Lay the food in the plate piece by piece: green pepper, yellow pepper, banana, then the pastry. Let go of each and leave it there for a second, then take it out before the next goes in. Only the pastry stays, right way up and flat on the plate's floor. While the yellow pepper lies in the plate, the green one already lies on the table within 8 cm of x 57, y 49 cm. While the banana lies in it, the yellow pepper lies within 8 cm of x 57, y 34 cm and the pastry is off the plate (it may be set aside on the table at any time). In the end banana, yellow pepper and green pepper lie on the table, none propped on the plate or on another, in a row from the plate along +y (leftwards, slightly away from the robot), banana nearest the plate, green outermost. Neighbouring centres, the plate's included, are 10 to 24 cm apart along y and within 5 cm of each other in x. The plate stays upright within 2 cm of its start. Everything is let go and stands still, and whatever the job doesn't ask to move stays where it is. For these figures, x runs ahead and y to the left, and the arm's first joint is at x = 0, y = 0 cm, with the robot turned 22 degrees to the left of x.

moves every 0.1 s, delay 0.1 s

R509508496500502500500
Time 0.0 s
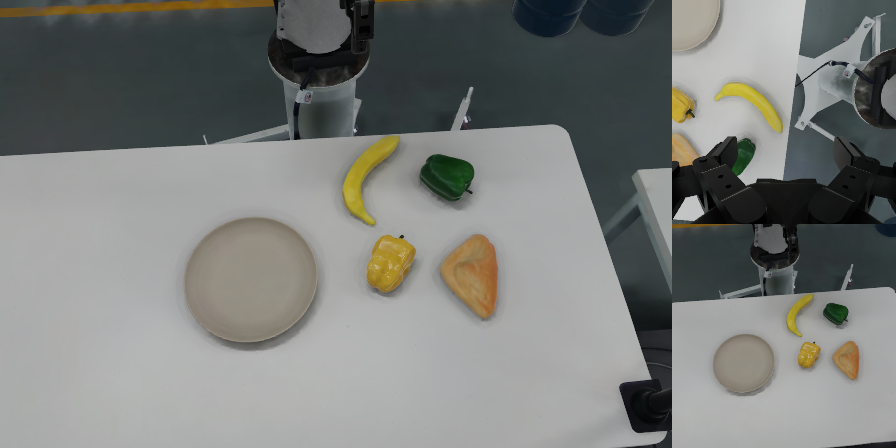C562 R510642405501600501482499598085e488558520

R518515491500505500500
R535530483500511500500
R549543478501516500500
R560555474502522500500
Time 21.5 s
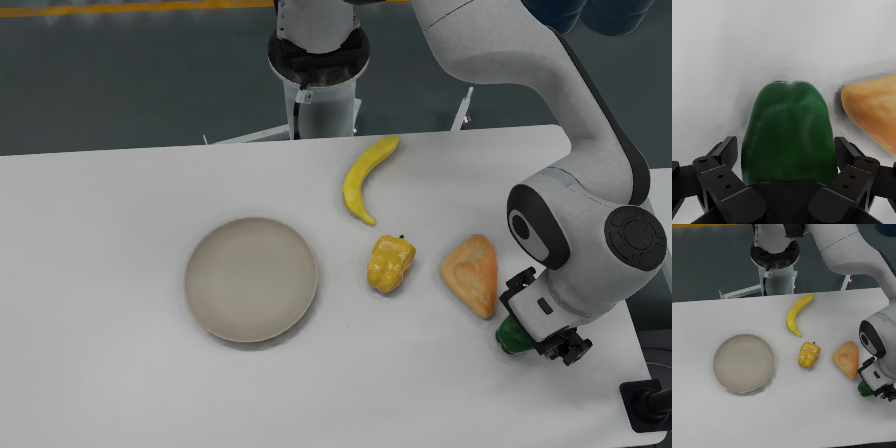C562 R582710312499600500452499588085e526611412

hold
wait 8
R500489501
R500478501
R499457502
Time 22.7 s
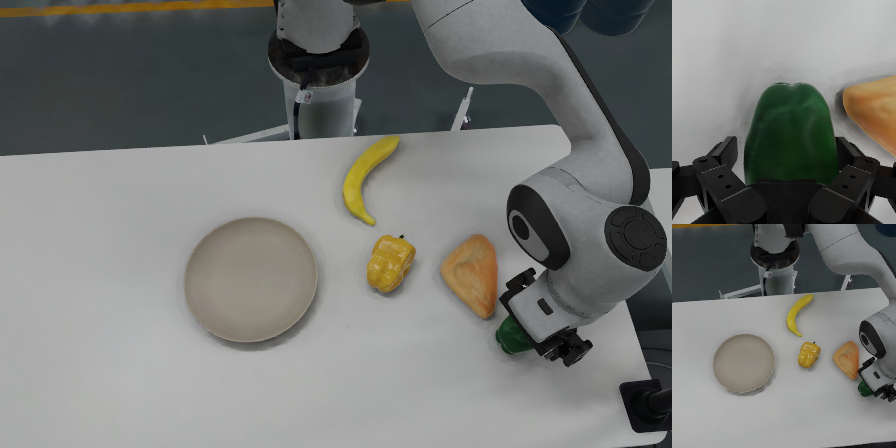C562 R582709311499600499453500588085e526611412

R498439505
R486430514502499500500
R475429521503497500500
R453447535504493500500
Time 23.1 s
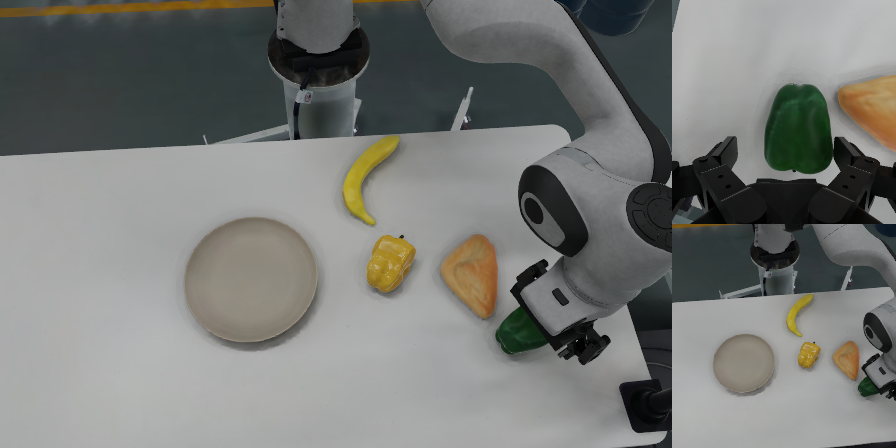C562 R582695309499600497453503588085e525604414

R434466547505489500500
R421484556505485500500
R417494562504481500500
R417498566503479500500
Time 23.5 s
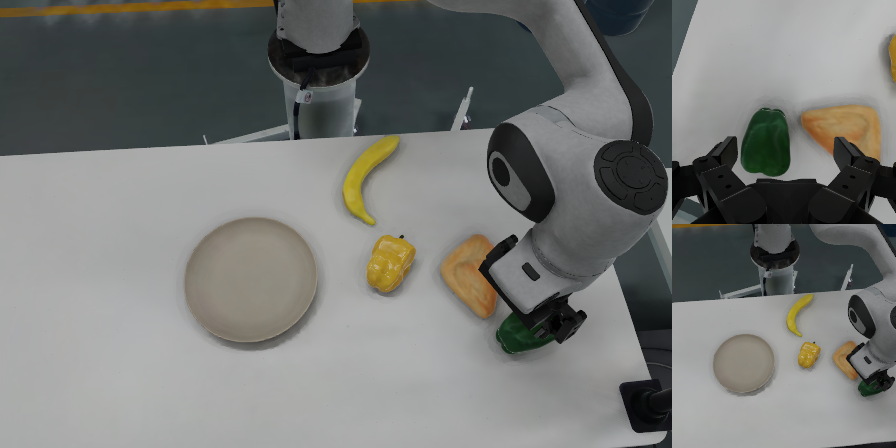C562 R566684314499600498445501584085e516588419

R419498569503477499500
R422500569502476499500
R424503567501476499500
R437513560501478499500
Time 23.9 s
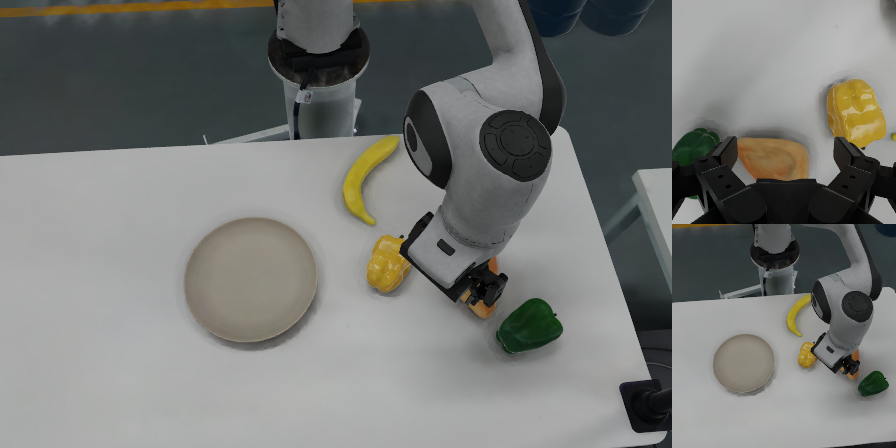C562 R542686325499600499429499571085e505574427

R450522553501480499500
R471526542501484499500
R487526531501487499500
R498516523500491499500
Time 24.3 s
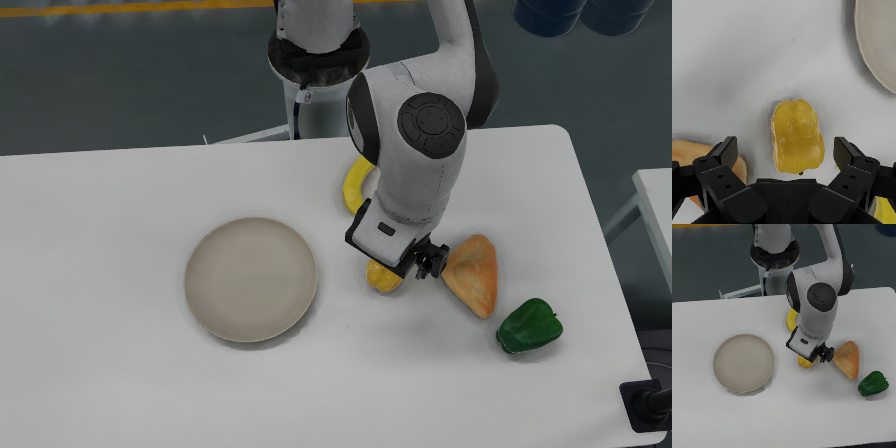C562 R526692335499600500418499558085e499568433

R501507516500494499500
R501502512500496499500
R499500510500496500500
R499500510500497500500
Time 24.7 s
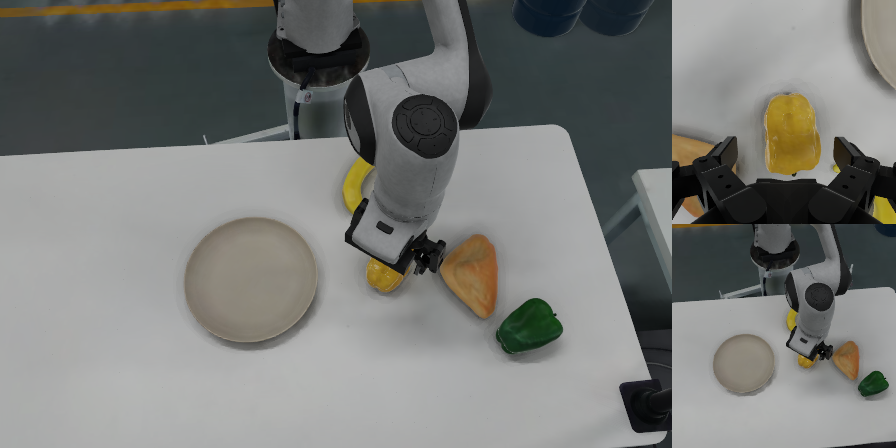C562 R527695338499600500416499555085e499568433

R498500511500497500500
R498499510
R497498508
R497496506
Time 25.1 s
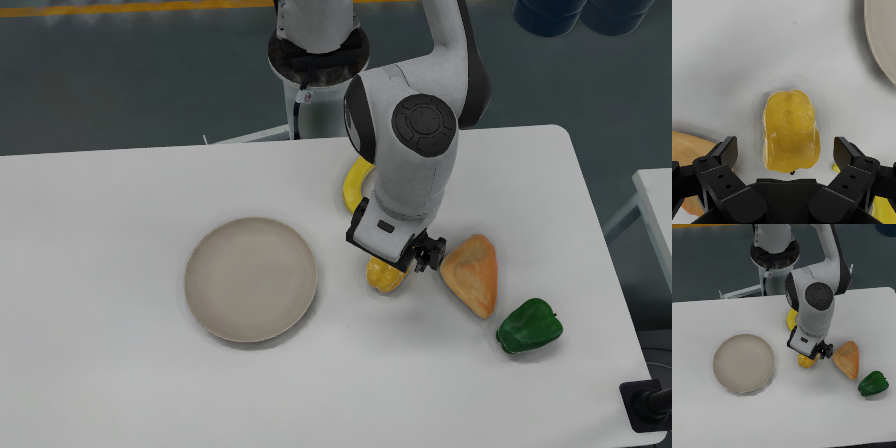C562 R527696339500600500415500553085e499568433

R498496503
R499497501
hold
hold
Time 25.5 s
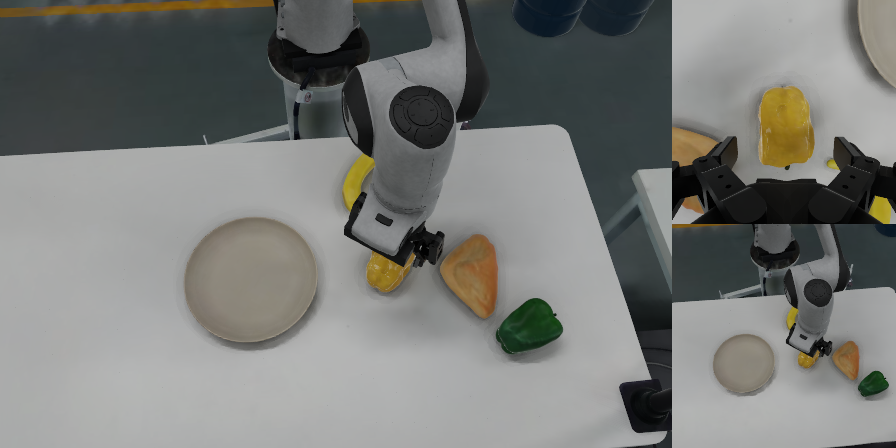C562 R526695340499600500415500552085e499567435

R500502499
R500502499
R500502499
R500502498
R500502498
R500502498
R500502498
R500502499
R502513496
R503523493
R503532493
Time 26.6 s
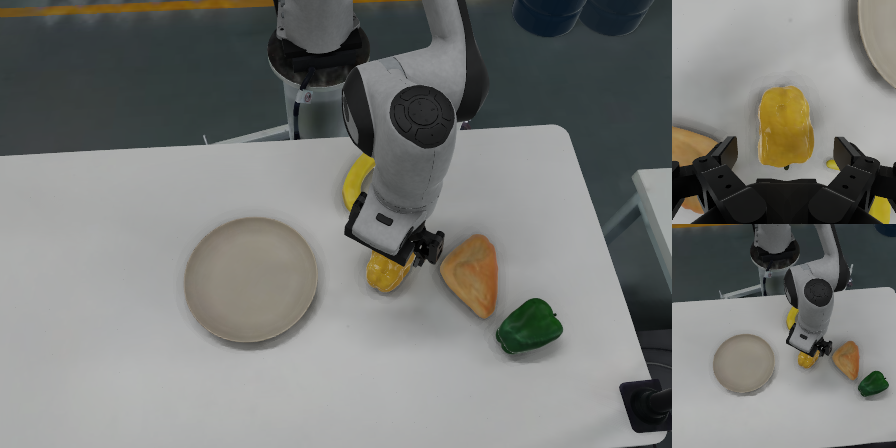C562 R526696340499600500415499552085e499567434

R503537494
R502534494
R501529494
R500521495
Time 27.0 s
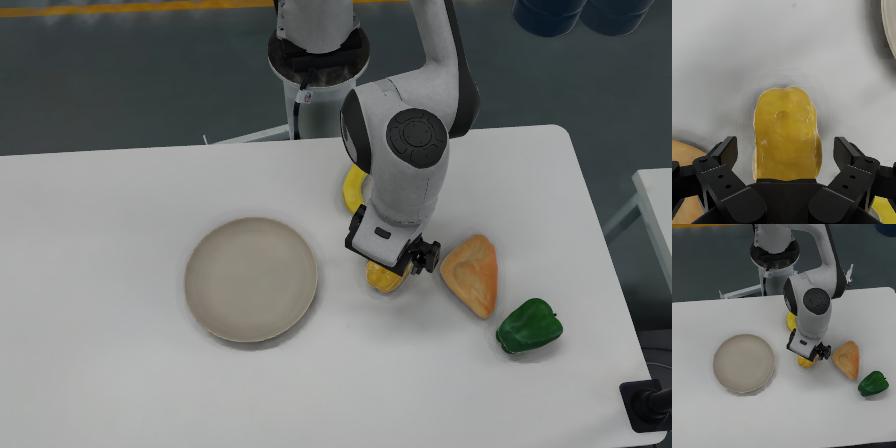C562 R527706341500600500414500551085e499571429

R500516497
R500509496
R501504496
R501501496
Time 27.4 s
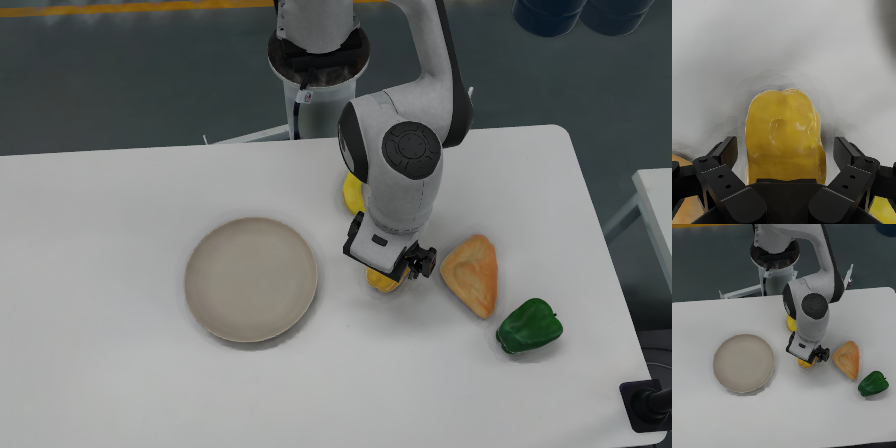C562 R526711341500600500414500551085e498573427

R501500496
R500500496
R500500496
R500500496500501501460
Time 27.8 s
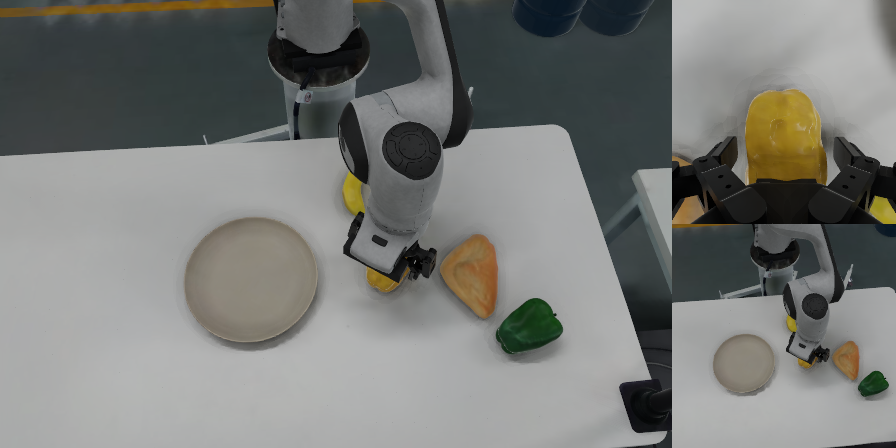C562 R526711341500600500414500552085e499574427

R501500496500501500460
R501500498500500500460
R500501499500500500460
R500501500501500500460
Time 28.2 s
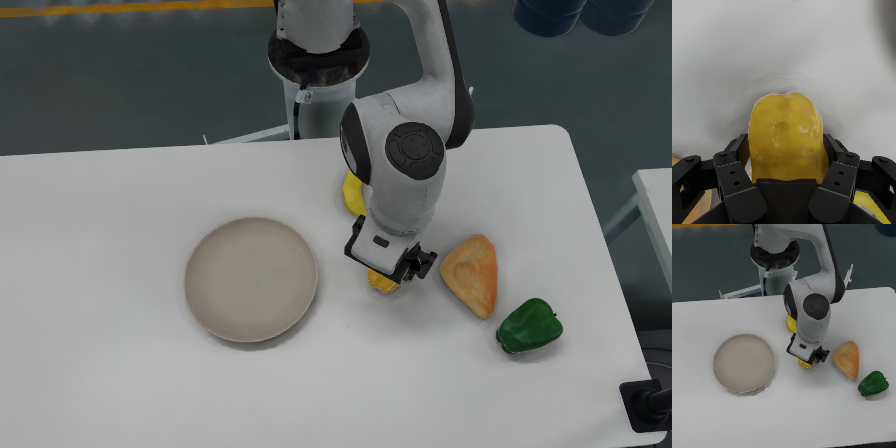C562 R527711340500600499415500552061e499574427

R499502501501500500460
R499502502501500500460
R499502502501500500460
R499502502
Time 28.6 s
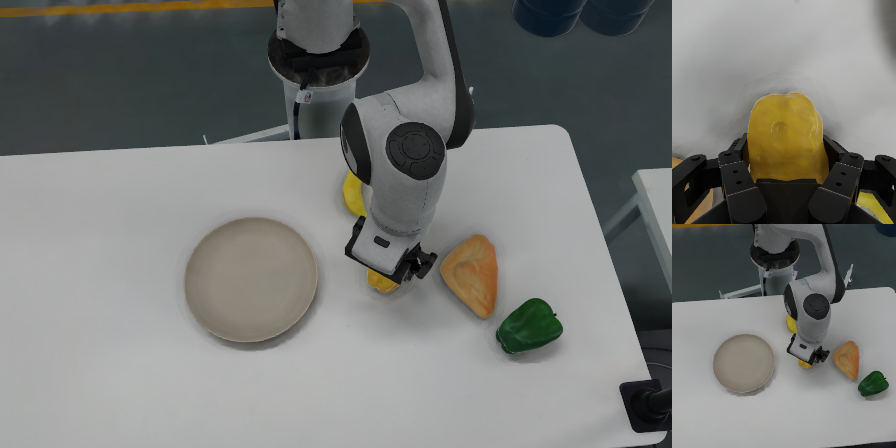C562 R527710340499600499415500552058e499574427

R499502502
R499502502
R499502502
R499502502
R499502502
R499502502
R499502502
R499502502
R499502502
R499502502
R499502502
R499502502
R499502502
R499502502
R499502502
R499502502
R498490504
R497479505
R483466503
R469453500
R448451493
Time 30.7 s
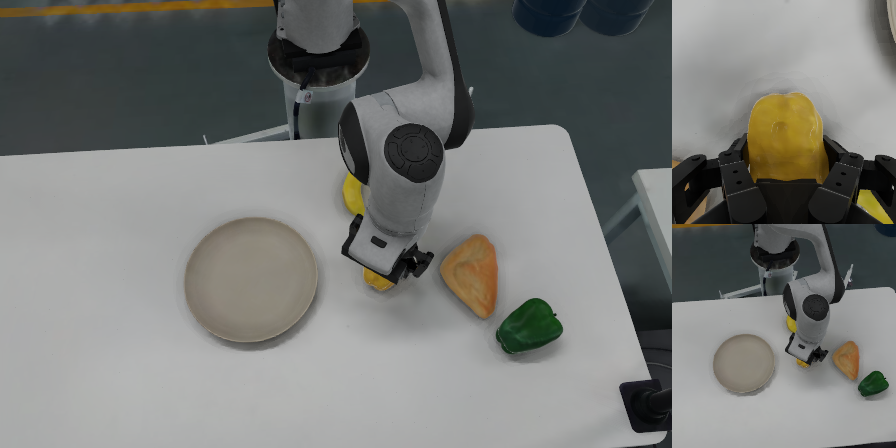C562 R523708340498600502415497553057e497572428

R433454490498499498490
R423465491498499498490
R420475492498499498490
R422483490498499498490
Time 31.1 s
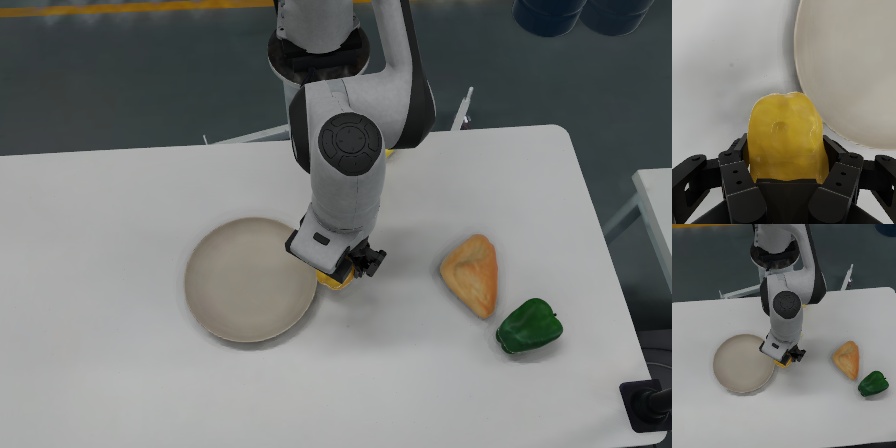C562 R502701337497600502416497553057e492569431

R426485487498498497490
R437491485498498497490
R447497484498498497490
R465507485498498497490
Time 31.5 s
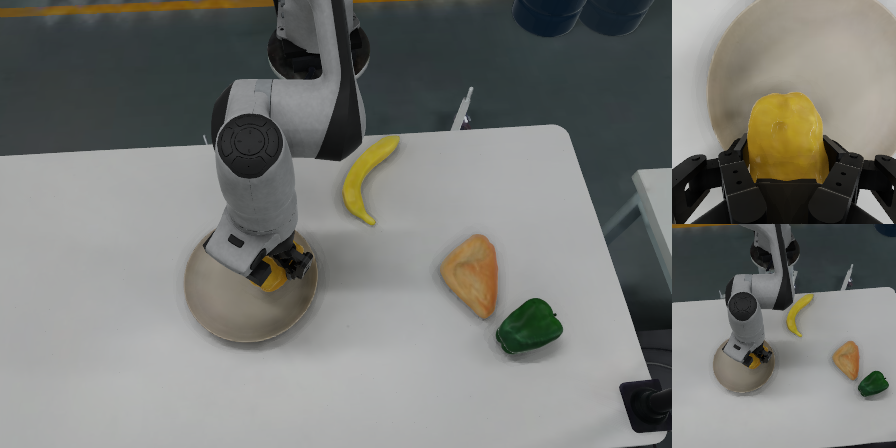C562 R477700336497600502416497554057e484570431

R479514486498498497490
R493515488497498498490
R500514489496498498490
R503509490495498498490
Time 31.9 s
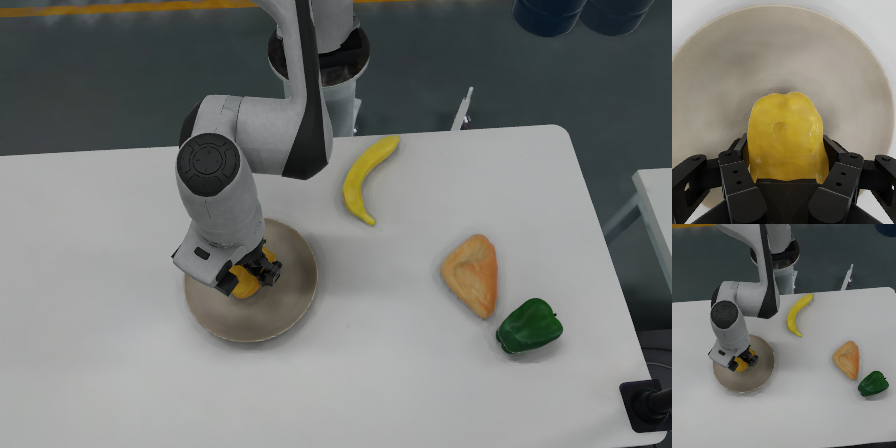C562 R468707336498600504416496554057e480574428

R503504493495498498490
R503499492495498499490
R503499493496498499490
R503499493496499499490
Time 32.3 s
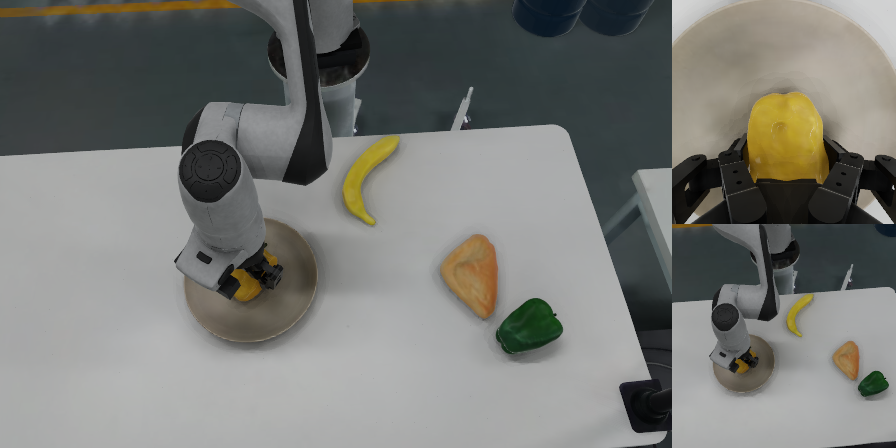C562 R468709336498600504415497553057e480575427

R503499493496499499490
R503499493496499499490
R503499493496499499490
R503499495496499499490
R503499497497499499490
R502499499
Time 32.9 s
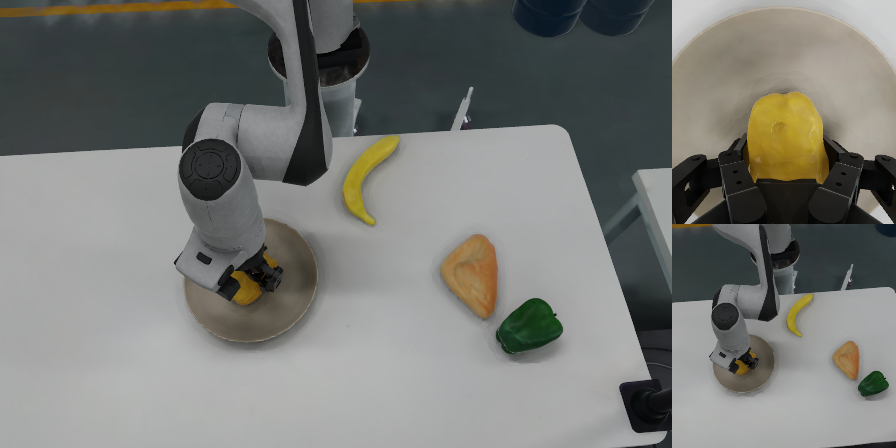C562 R468709334499600500415499553057e480575427

R502499501
R502499502
R502499502
R501499502
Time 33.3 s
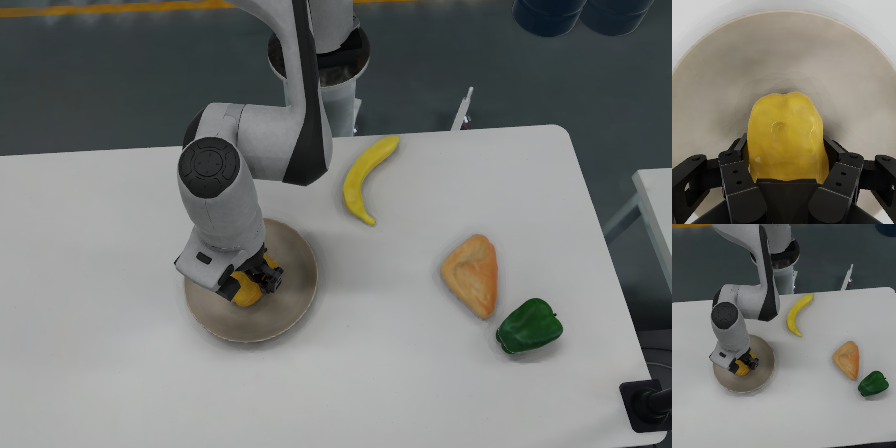C562 R468709333499600500415500552057e480575427

R501498502
R501498502
R501498502
R501498502
R501498502501500500528
R501498502501500500528
R501498502501500500528
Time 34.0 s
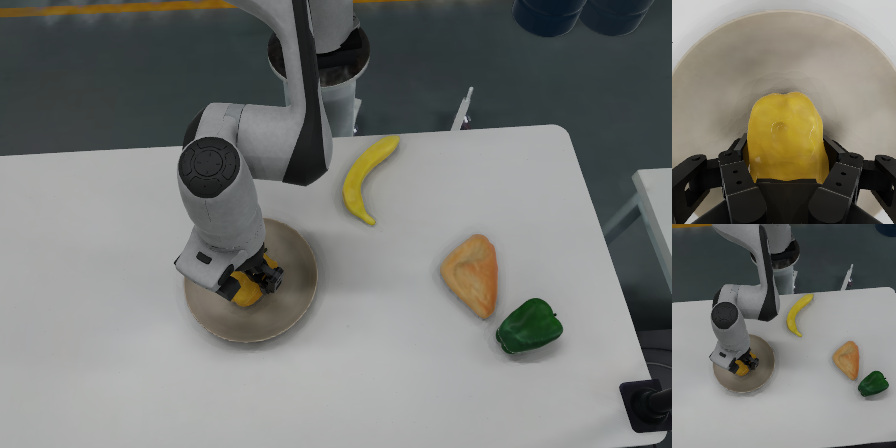C562 R469709334499600500415500552065e480575427

R500497501500500500521
R499495499500500500512
R498495498
R498495498
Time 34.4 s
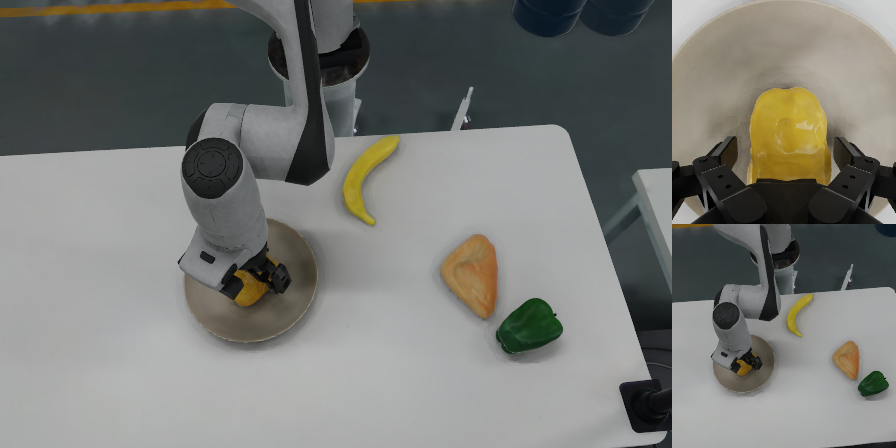C562 R469710334500600500415500552085e480575427

R498495498
R498496499
R498498499
hold
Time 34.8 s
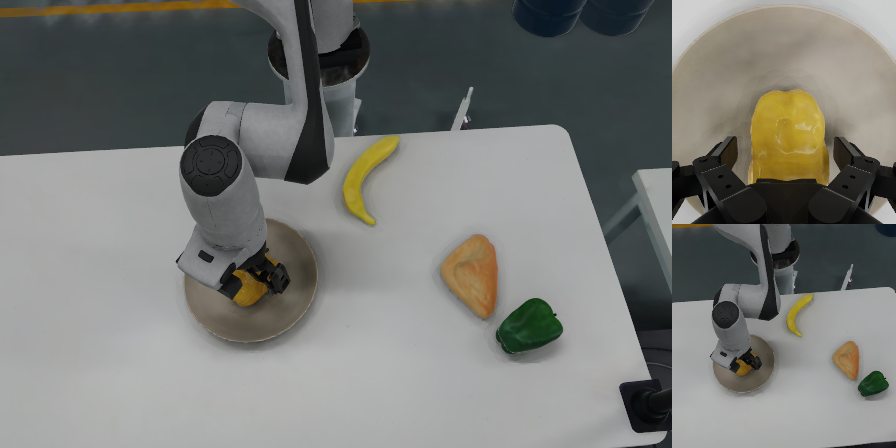C562 R469709334499600499415500552085e480575427

hold
hold
R500492500
R500483500
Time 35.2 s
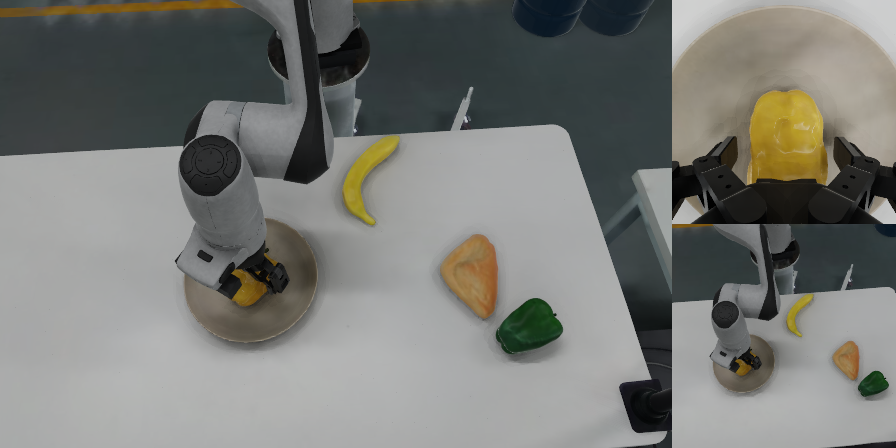C562 R469708334499600500415499552085e480575427

R500472500
R501463500
R501464501
R502468501
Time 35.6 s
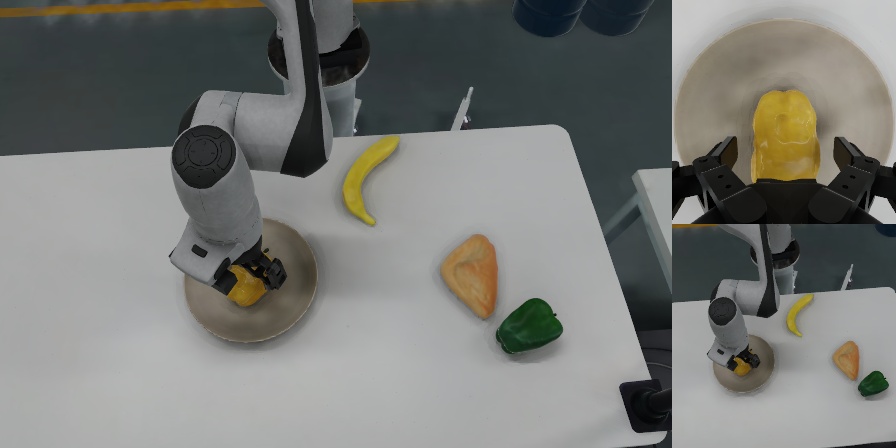C562 R468701333499600500415499552085e481572430

R503480502
R503491502
R503499503
R502503503
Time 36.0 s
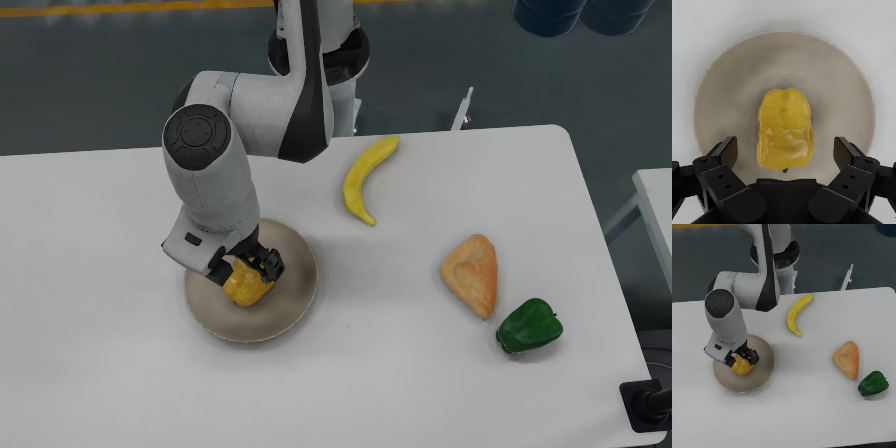C562 R468694333499600500415499552085e482569433

R502503503
R502503502
R502503502
R502502502
R501502501
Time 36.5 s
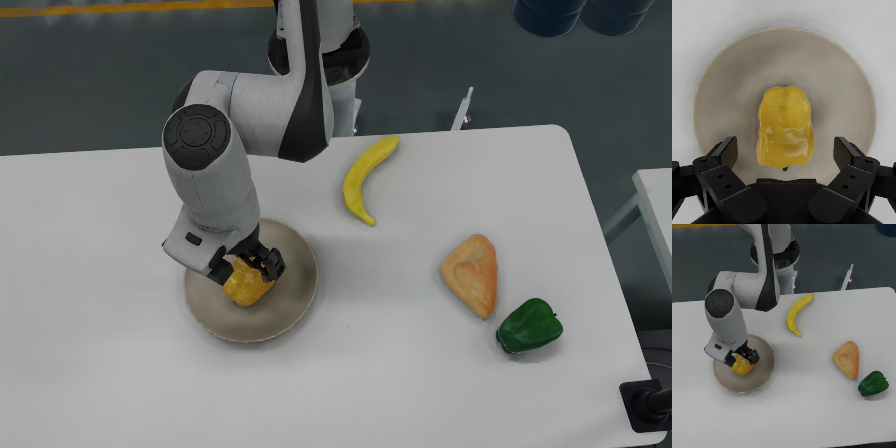C562 R469695334500600500415499552085e481569433

hold
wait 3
R500510495
R501521492
R501529492
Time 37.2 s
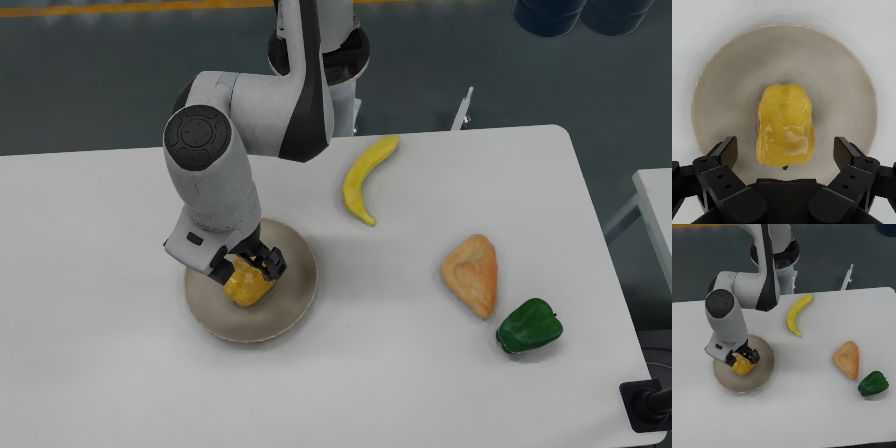C562 R469696334500600501415500552085e481570432

R501535492
R500533493
R499529494
R498522495
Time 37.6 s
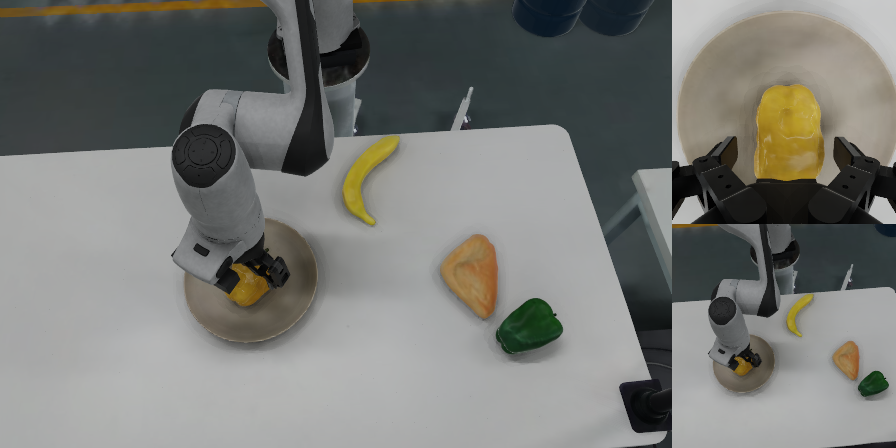C562 R470704334501600501415501552085e480573429

R497517497
R496510496
R495506496
R495503496
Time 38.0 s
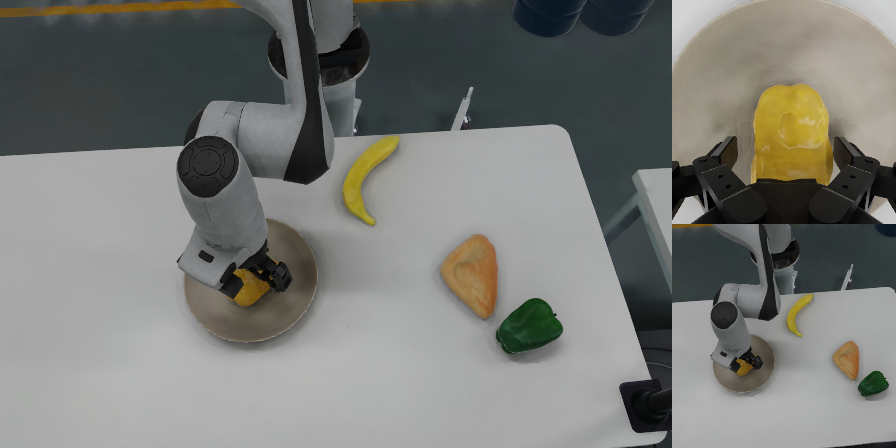C562 R470709335502600501415501552085e479575427

R495502496
R495502496
R496502497
R497502497500500502460
R499502497500500502460
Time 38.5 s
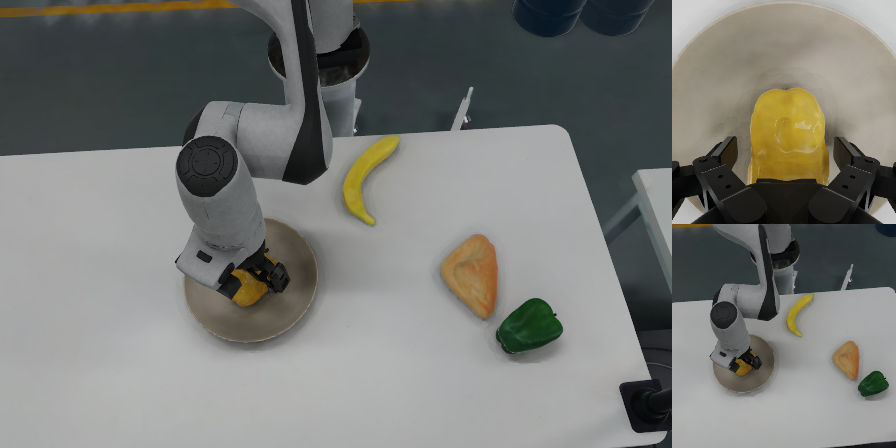C562 R469709334501600500414500552081e479575427

R500501497500501501460
R501501497500501501460
R500500498500501500460
R500501500500501500460
